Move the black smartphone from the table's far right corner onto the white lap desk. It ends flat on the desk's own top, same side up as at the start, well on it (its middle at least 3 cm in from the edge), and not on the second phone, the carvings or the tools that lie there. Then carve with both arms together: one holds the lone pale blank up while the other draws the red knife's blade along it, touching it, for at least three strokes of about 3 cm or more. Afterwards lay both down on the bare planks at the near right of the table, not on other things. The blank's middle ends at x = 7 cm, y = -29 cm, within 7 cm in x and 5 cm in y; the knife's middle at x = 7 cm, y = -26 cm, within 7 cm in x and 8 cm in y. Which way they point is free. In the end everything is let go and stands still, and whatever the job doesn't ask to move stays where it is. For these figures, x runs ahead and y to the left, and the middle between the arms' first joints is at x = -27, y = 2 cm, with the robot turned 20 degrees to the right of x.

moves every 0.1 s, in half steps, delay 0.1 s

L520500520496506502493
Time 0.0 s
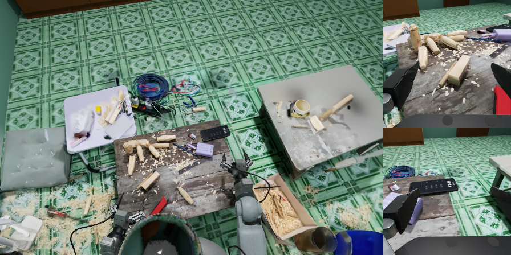C561 R549767367493527596600499508092e558761206 L439768314521528594598502478093e405713161

L541502539494512504493
L554490550496516504495e454560552
L552494550494514504500e455562558
L552492550497514506500
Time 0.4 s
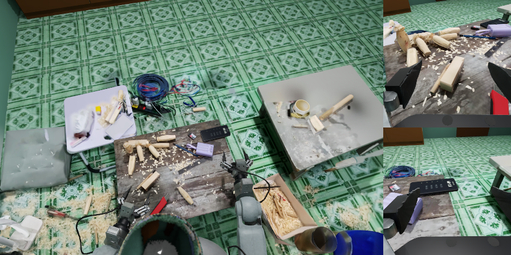C561 R549767367493527596600499508092e558761206 L446769321527533590595504470086e401721168

L554494548496516504500
L554494548494516504500
L550496550494514504500
L552496550494514504500
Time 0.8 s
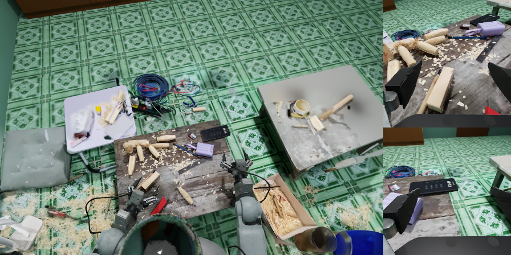C561 R549767367493527596600499508092e558761206 L457769331534539586592506460086e396735182

L550500548495514506500
L552500548494516504500
L550502548494516504500
L548504548495514506500
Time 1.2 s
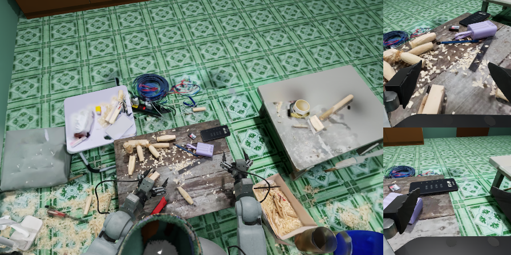C561 R549767367493527596600499508092e558761206 L467769340541544580587508451086e395747200

L550506548495514506500
L550506548495514506500e431502640
L548506548493514507500e386464674
L544512547493516511500
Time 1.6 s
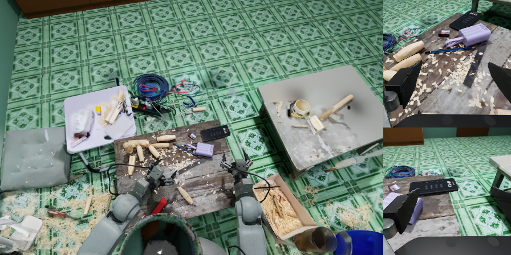C561 R549767367493527596600499508092e558761206 L478769350547549573581507442086e389752224

L546512548495516508500
L546516548495514508500
L544516549493514509500e482454628
L542516549493514509500e492452621
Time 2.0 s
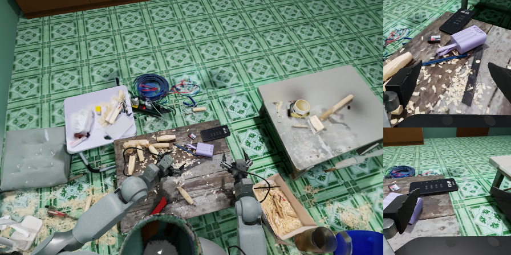C561 R549767367493527596600499508092e558761206 L488771359553555565574508433086e378744254

L538514553495512508500
L542516551495514506500
L546516548493514507500
L542518551493512507500e526456592
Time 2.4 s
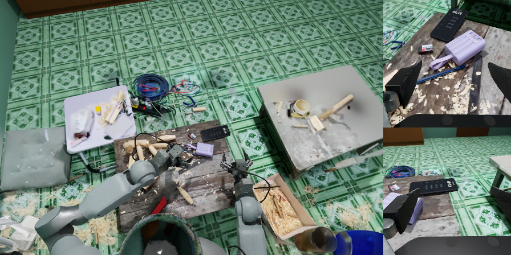C561 R549767367493527596600499508092e558761206 L498773369557560557566508425086e380736275

L542518551493512507500
L540522551493512509500
L542520551493512509500e542460575
L540520553495512506500
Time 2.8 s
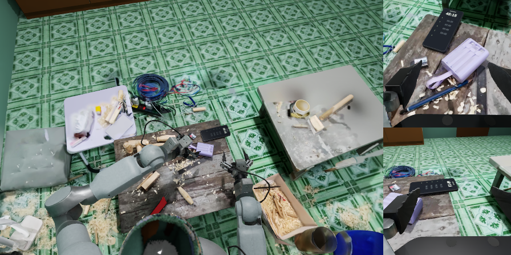C561 R549767367493527596600499508092e558761206 L508776378559565547558506419086e387729291

L540520553495512506500
L538524551493512507500e554452566
L538520553493512507500e558444568
L535522557495512508500
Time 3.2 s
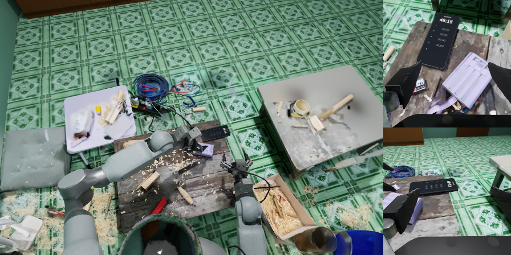C561 R549767367493527596600499508092e558761206 L518779387562569538549504413086e398721305

L537522555495512508500
L517516537497504506500
L513512535496504504500e540462529
L521516530494508504500e553456534
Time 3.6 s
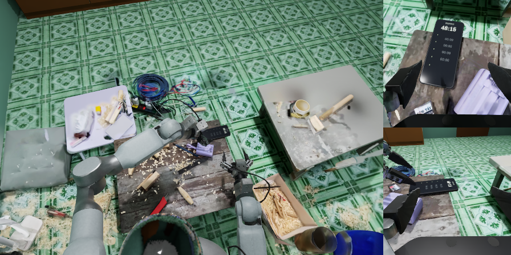C561 R549767367493527596600499508092e558761206 L525782395561573531542502409086e410714313

L521510536498506506500
L506510526
L505510518498502502500
L509508517498504502500e535476515
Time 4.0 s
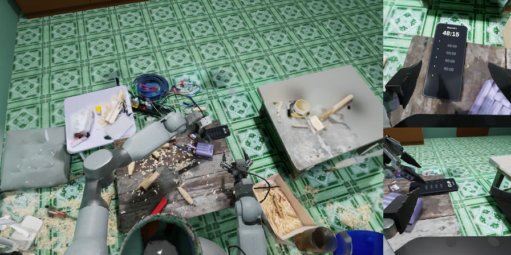C561 R549767367493527596600499508092e558761206 L530784399561575526538502408086e419708318

L512506519498504502500e537472515
L505506518
L503506516498502504500
L505504512
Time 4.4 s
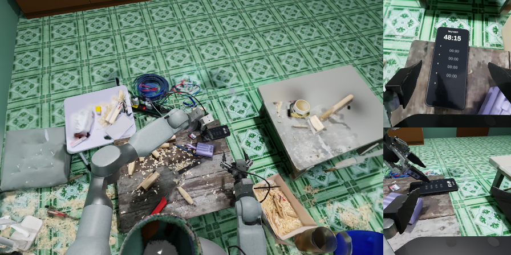C561 R549767367493527596600499508092e558761206 L532785402561576524536500407086e426705320

L507502515500502502500
L505506514
L503504510
L498500504
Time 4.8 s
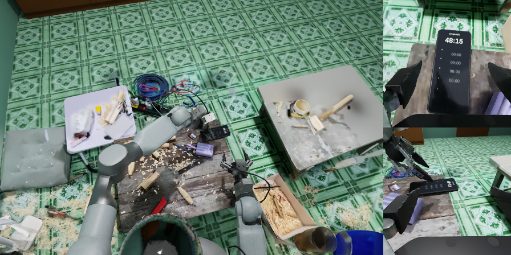C561 R549767367493527596600499508092e558761206 L534785404560576522534500406086e431704321

hold
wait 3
L498522502
L500538502
L502546498
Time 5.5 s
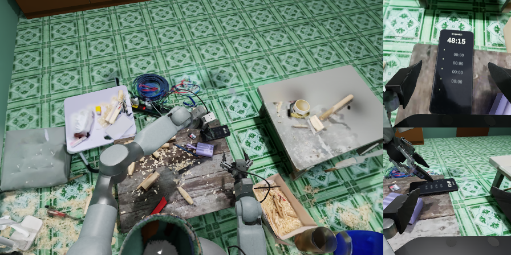C561 R549767367493527596600499508092e558761206 L534787405560576523534501406086e432704321

L502526498
L500520500
L502520502
L502524498
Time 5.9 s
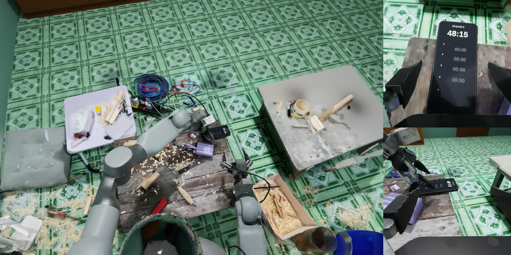C561 R549767367493527596600499508092e558761206 L534793405560577523534501406086e435707320

L502520498
L502518500
L504518498
L502516498
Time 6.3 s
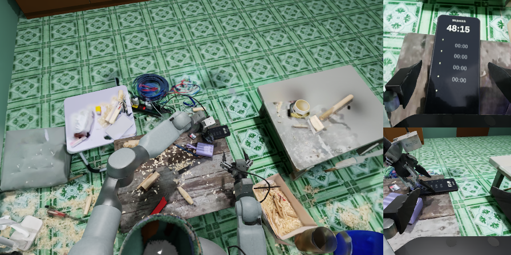C561 R549767367493527596600499508092e558761206 L534796405560577523534501406086e437709319

L500514498
L502508500
L502504498
hold
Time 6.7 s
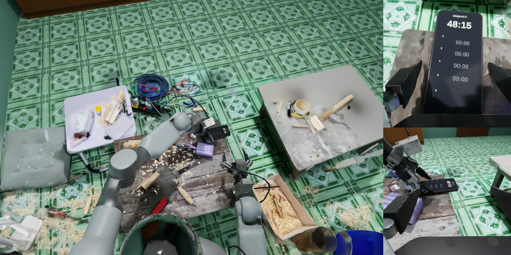C561 R549767367493527596600499508092e558761206 L534798405560577523534501406086e438710319

hold
hold
hold
L500502500498500500460
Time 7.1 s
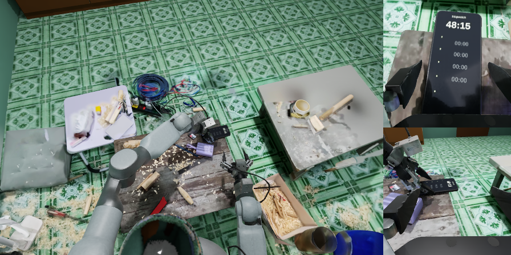C561 R549767367493527596600499508092e558761206 L535798405560577522534501406086e438710319

L500502500498500500460
L500500502500500500460
L500498500500500500460
L500498500500500500460
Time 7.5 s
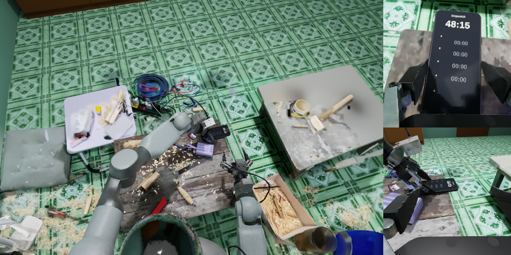C561 R549767367493527596600499508092e558761206 L535798405560577522534500406071e439710319

L500498500500502500460
L500470500
L500442502
Re530492500 L506420502
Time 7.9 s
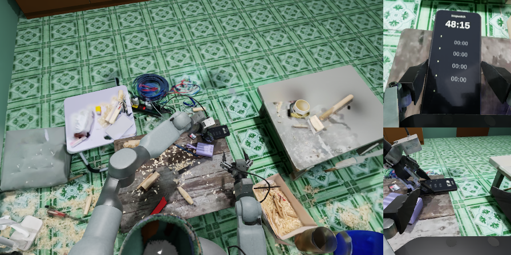C561 R549767367493527596600499508092e558761206 L533796404559578521534500406071e437708319

Re538490501 L510416499
L510418497
L506444500
R491502493496498498500 L490450499500498498490
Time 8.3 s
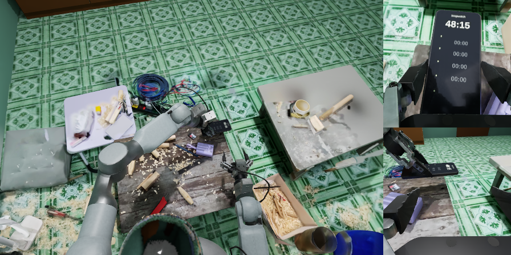C561 R549767367493527596600498508092e562760206 L534782405560577522534500406071e430701321

R485504483492496497500e544486496 L472444496
R480504480492494497500e548482496 L468428503502496498490
R476508476488492495500 L462444501502490498490
R473512470485492493500 L454462496500486498490e431476494
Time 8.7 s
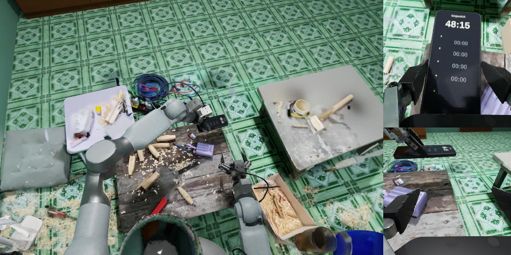C561 R546768364490533594599497511092e567758205 L526772406558578524538500408071e421697321

R471506470485490493500 L441476495500486498490e431476490
R469508468485490493500 L437484495502488500490
R469506470488490495500e546482504 L437492495500488498490
R469506470486490495500e551480510 L441492495500488498490
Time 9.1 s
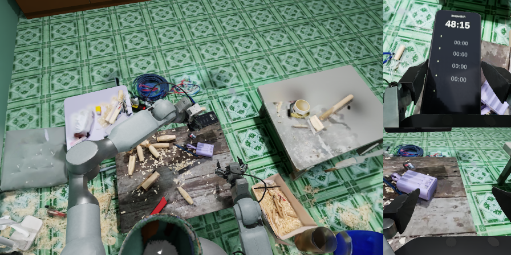C561 R541770358486543589598495518092e572756205 L513768406555577531548501412071e408694319

R471508470485490491500 L440490497500488498490e444476482
R469504470487490493500 L442490497500488498490e446468482
R471510468485490491500 L434490499502488500490
R471512466485490491500e612422565 L436492497502488498490
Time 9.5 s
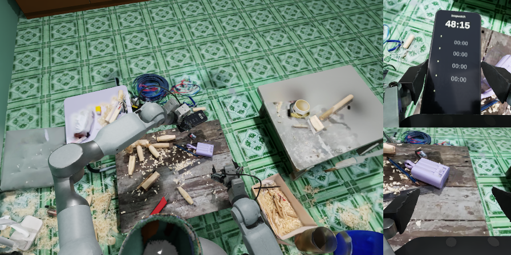C561 R535772353483553583597494524092e589748211 L499768406552577536557500418071e397691315

R471512468485488489500e594426567 L438492499500486498490
R473512466485490489500 L442490499500486498490e458470479
R475512468485490491500 L440488499502488498490e460462479
R475514466483490491500e554436566 L432490500502488500490
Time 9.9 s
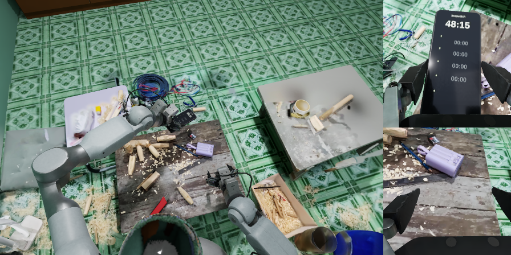C561 R528774347480562576595492532092e605735224 L485767406548577542565500424071e387689310

R481514467485492489500e548434570 L434494499500486500490
R481512467485490491500 L438492499500488500490
R481514465483490491500 L440490501500488498490e468474477
R485514467485492489500e521448564 L436490503502486498490e468470477
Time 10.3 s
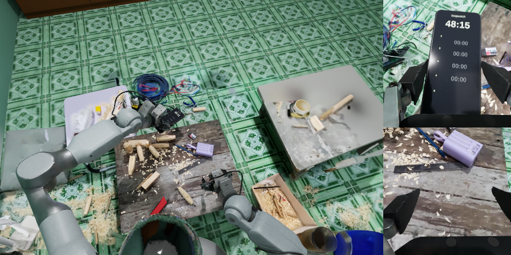C561 R522776340477571567592492539092e612726237 L471767406544577546572500431071e379686305

R483514467485492489500 L434490503502486500490
R485516467485492491500 L434494499500486500490
R485514467485492491500 L436492499500486498490
R485516465483494491500e503454564 L436490501502486498490
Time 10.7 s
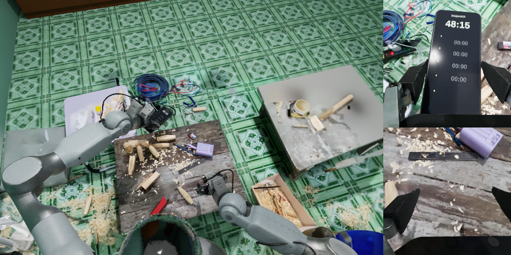C561 R516777334476578558588492546092e614718249 L456766407538577551580500439071e373682300

R485514467483494491500 L436488503502488498490e476478474
R487514469485492489500 L438488503502488498490e478474476
R487516469485492489500e491462559 L432490504502486500490
R490516471485494489500 L434494501500486500490
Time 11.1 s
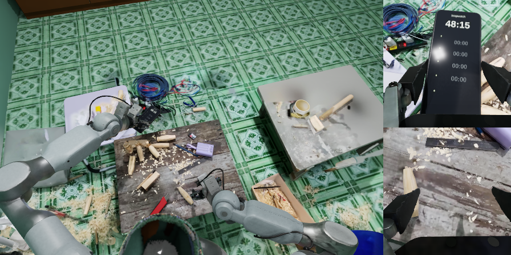C561 R510779328476585547585494553092e613712262 L442765407533577555585500448071e367679294

R492516471485494491500 L436492501500486498490
R489518469483494491500e484466551 L434490503502486498490
R492518471483494489500e480464556 L432490504502486500490
R490516475485494489500 L434490503502486500490e484486479
